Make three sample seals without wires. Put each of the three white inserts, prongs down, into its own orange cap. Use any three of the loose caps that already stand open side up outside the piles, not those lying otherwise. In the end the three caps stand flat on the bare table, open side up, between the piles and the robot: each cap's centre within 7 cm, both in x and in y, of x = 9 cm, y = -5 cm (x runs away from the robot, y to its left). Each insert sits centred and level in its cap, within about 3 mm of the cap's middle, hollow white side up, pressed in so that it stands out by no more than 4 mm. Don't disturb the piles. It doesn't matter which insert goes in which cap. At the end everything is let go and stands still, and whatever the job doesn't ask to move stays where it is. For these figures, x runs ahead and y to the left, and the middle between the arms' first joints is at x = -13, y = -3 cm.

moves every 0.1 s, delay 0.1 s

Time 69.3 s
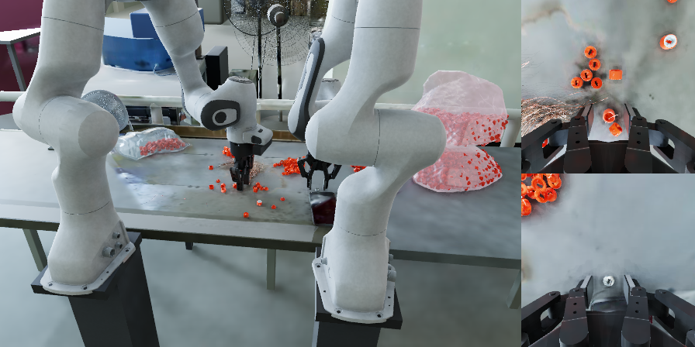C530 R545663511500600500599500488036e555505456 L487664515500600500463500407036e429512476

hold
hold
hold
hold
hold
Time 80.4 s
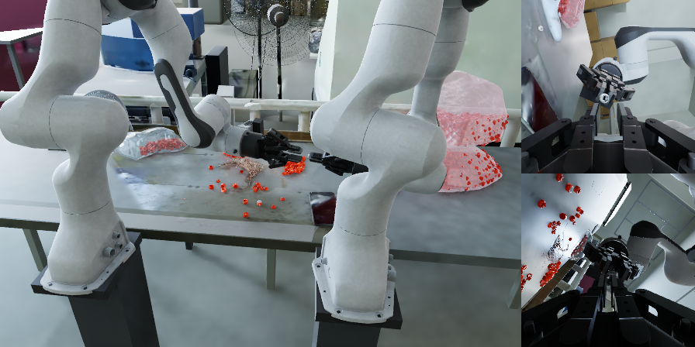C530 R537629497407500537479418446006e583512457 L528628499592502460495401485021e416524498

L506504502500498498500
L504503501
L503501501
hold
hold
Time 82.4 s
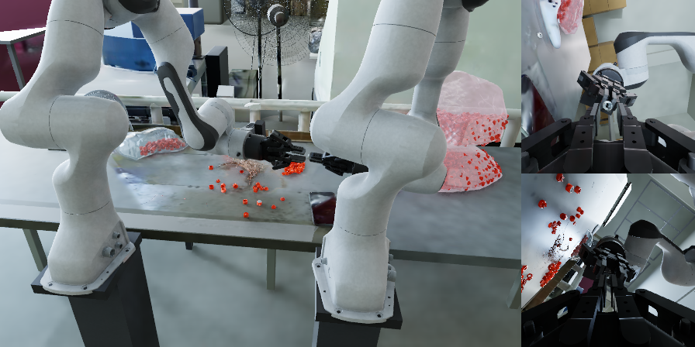C530 R537629497407500537479418446006e583512457 L531629500593499462493402484021e417526500

L498501498
L498501498
R498500499
R497500499
R495500500
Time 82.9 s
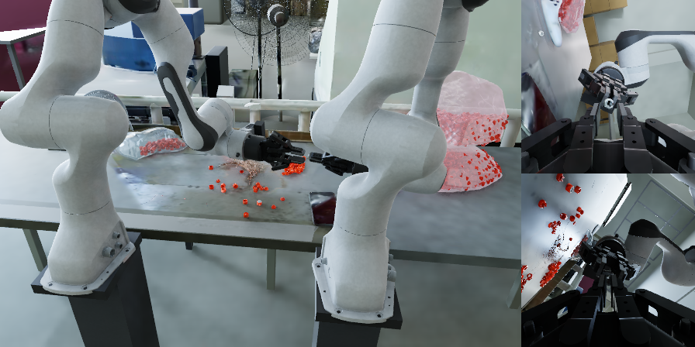C530 R537629497407500537479418446006e583512457 L530630499593500462493402484021e417526500

R494500500
R494500501
R494500501
R495500501
R496500501
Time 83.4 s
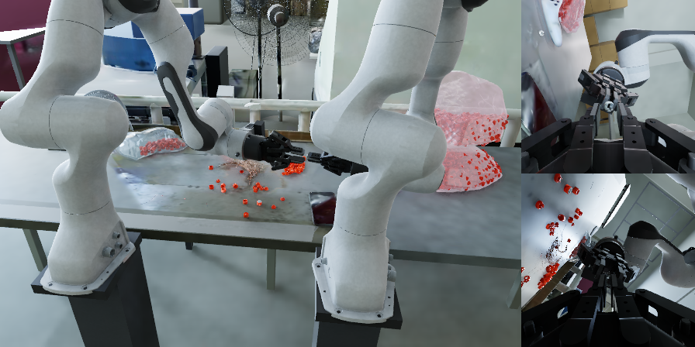C530 R535629497407500536480418446005e583512457 L530630499593500462494401484021e417526499

R497501501
R497501501
R497501501
R497500500
hold
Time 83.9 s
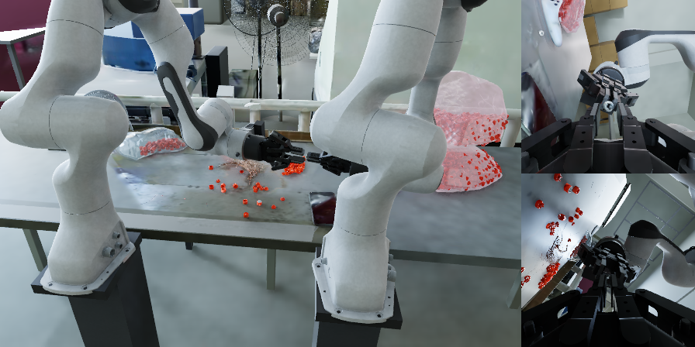C530 R535629498407500537479418447005e582512458 L530630499593500462494401484021e417526499

hold
hold
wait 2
R500499501
R499499501
R498500501
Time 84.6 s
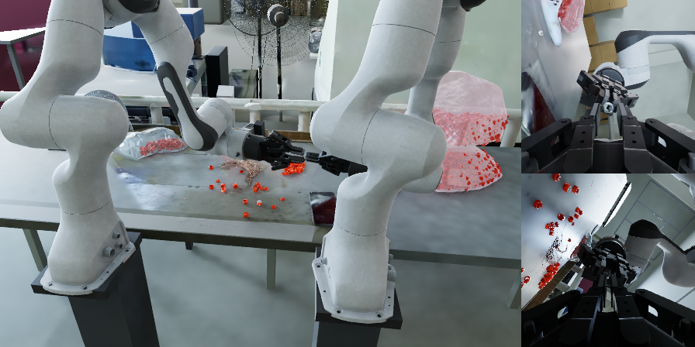C530 R534629498407500537479418447005e582511458 L530629499593500462493401484021e417526499

R497500501
R496500501
R495501502
R495501501
R495501501
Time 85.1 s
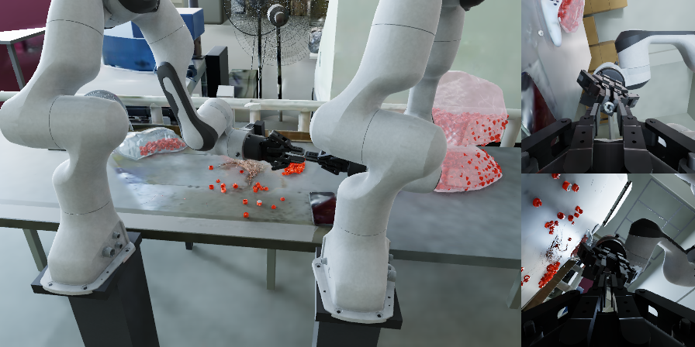C530 R534629498407500538478418447005e581511458 L530629499593500462493401484021e417526499

R496500501
R497500501
R497500500 L500500500500500500479
R498500500 L500500500500500500479
R498500500 L501500500500500500480
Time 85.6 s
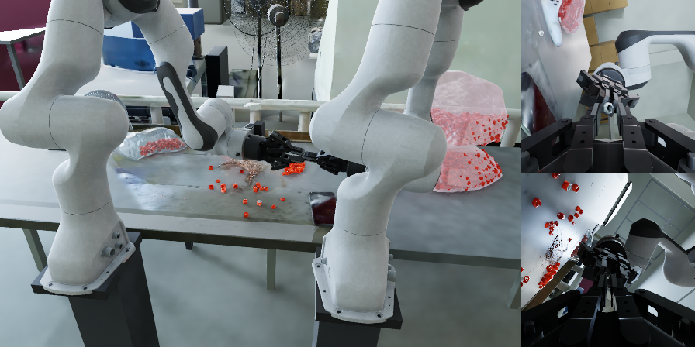C530 R533629498407500538478418447005e581511458 L530630499593500462494401484014e417526499

R498500500 L501499500500500500492
L501499499500500500491
L501499499500500500491
L502499499
L502499499
L502499499
L502499499
L502499499
L502499499
L502499499
L502499499
L502499499
L502499499
L502499499
L502499499
L502499499
L502499499
R498500500500500500531 L502499499
R498500500500500500531 L502499499
R498500500500500500530 L502499499
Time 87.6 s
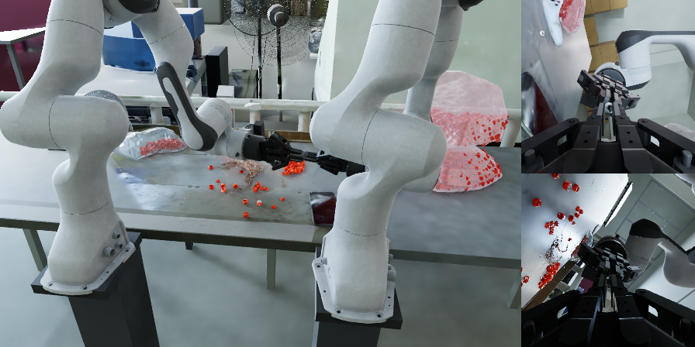C530 R533629499407501538478418447012e581511458 L530629499593500462493401485009e417526499

R498498499500499501517
R499498498500499501505 L501501502
R501498499 L500501502
R502498499 L500501503
R502498499 L500501502
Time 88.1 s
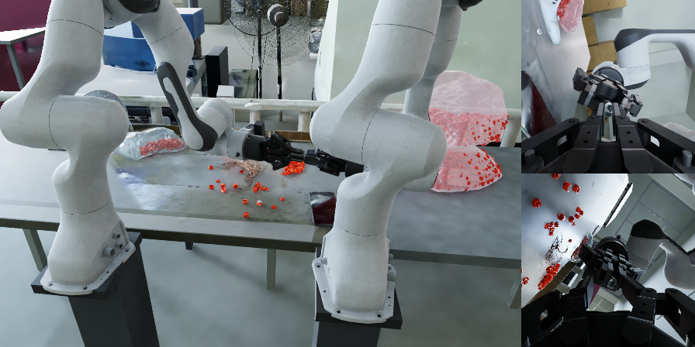C530 R532630499407501537478418447036e581511458 L530629499593499462493401485009e417526499

R502498499 L500501502
R502498499
R502498499
R502499499
R506499497
R509499496
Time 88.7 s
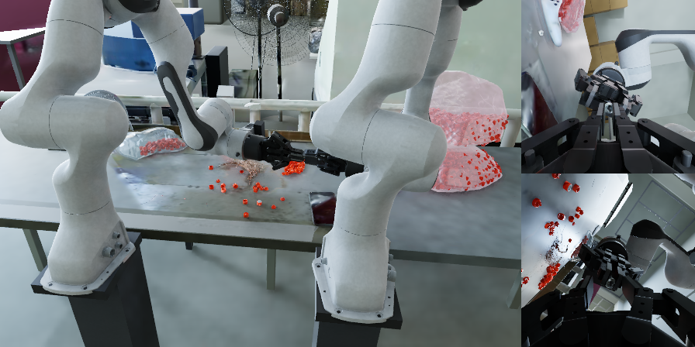C530 R533629499407500538478418447036e581511458 L530629499593500462494401484009e417526499

R516499493 L497500502501500500491
R523500491500499499500 L494500503
R533501494501497493500 L484500504505504502491
R541502498501495487500 L475500505510507504491
R544503506502491478500 L466500503517513508491
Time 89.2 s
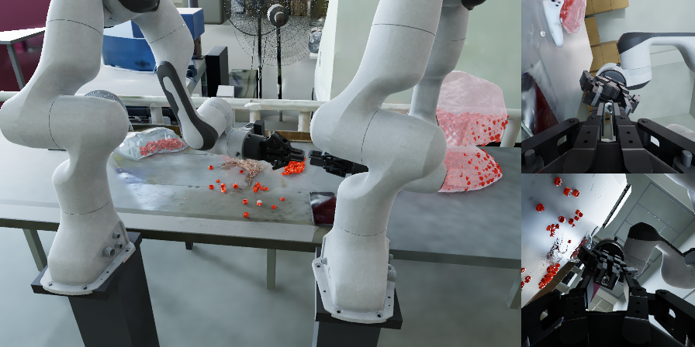C530 R537629495407501536478419445036e581510455 L530630500593502462495402483009e417525498

R545504512501487470500 L460500501522517511491
R546506518501483462500 L458500496528522516491
R548506522502481456500 L457500491533525519491
R550511526503478450500 L455502486538529522491
R552515529504477447500 L454503483541531524491
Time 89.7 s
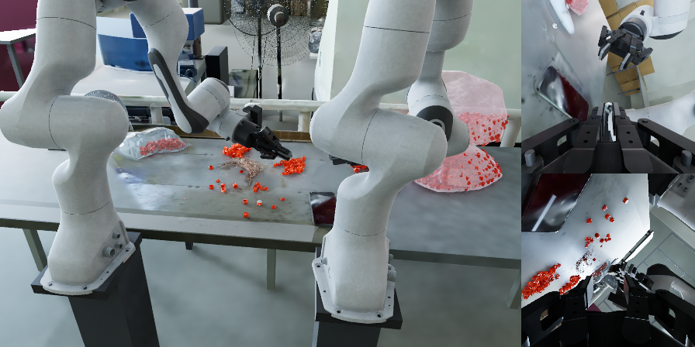C530 R554631498409536520460434437036e573503444 L519630502580529448502412453009e416516488

R554522530504477445500 L452509482543533526491
R555527531505477445500 L450514483545534526491
R553533530505478448500 L449521485544533526491
R551537530505478451500 L448527486543533525491
R546540527504481456500 L449534488540531524491
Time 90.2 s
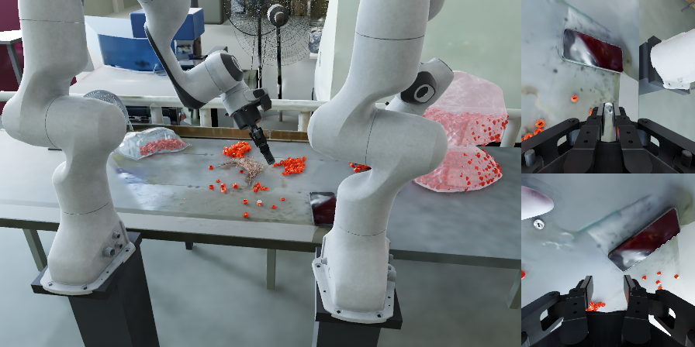C530 R573639507450587501449472419036e562499436 L507634498543578454496451413009e419504467

R541542524503483460500 L451538489538530523491
R533544520503486469500 L456540490533526520491
R526544519503489475500 L461541491528523518491
R517540516502493484500 L466539492521518514491
R511536514502497491500 L471539495516515512491
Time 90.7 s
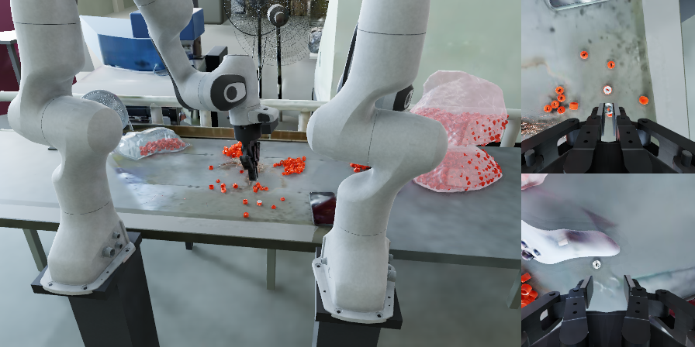C530 R587651512494600498461496408036e563501443 L495645495510599489473492404009e421502458

R507528512502499495500 L478537498509510508491
R506522512502500497500 L484537498504506506491
R505514512 L488534499500504504491
R504510513 L490532499498503503491
R504507513 L491527499498503503491
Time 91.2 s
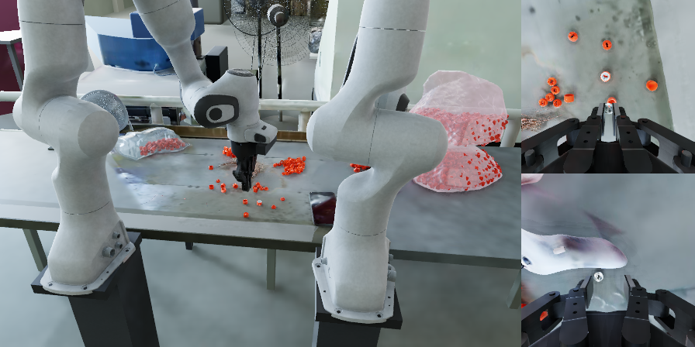C530 R588658512499600499463498407036e565504451 L490653494503600502465503406009e424503460

R504507513 L491523499498502503491
R504507513 L492518500499502503491
R504507513 L493516500499502503491
R504507511 L493514500499502504491
R503506508 L493514500499502504491
